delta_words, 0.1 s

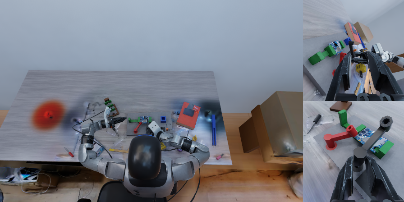R -39 995 374, -64 50 59, 68 0 73, 17. L -175 902 399, 93 15 33, 31 -81 -50, 25. Camera 1049, -2 87 50, 100 2 0

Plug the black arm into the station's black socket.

R left 1 down 3 tipaway 0 close 17 L open 1
